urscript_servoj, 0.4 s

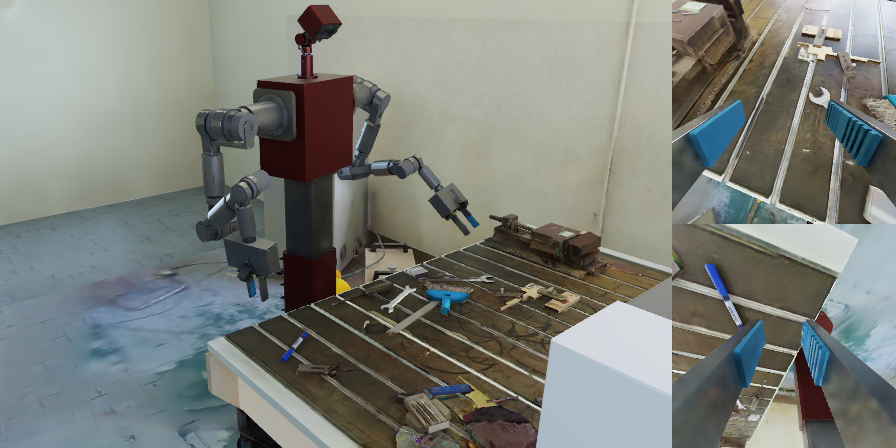R joints 92 -89 96 129 12 -131 -88, 112 -417 141, 0 15 -99, -100 0 0, 33. L joints -67 -87 109 -127 21 61 -20, 396 381 142, 72 2 -69, 1 -100 -2, 74. Torso joints 251. Base. Camera 1089 -1520 873, -52 78 -34, 83 55 0
servoj([1.5994, -1.5493, 1.6780, 2.2455, 0.2155, -2.2785, -1.5389]) # right
rq_move(142) # right
servoj([-1.1769, -1.5155, 1.9093, -2.2190, 0.3635, 1.0665, -0.3499]) # left
rq_move(0) # left
set_torso([0.251])
set_base([0.000, 0.000, 0.0000])

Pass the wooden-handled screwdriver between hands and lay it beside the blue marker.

rq_move(148) # right
set_base([0.002, 0.001, -0.0397])
